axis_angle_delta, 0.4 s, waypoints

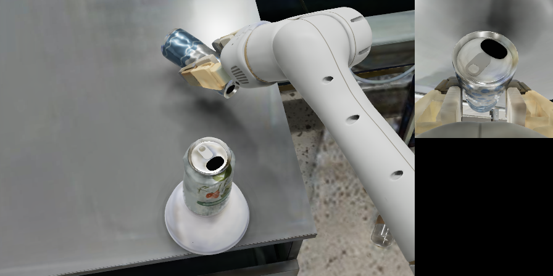R 784 -52 76, 48 48 -73, -71 70 0, 62. Camera 171 22 938, 48 -6 -87, -13 -99 0

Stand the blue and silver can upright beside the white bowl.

position: -1.6 1.4 5.5; rotation: 0.49 0.50 -0.72 25.1; gripper: 5.5
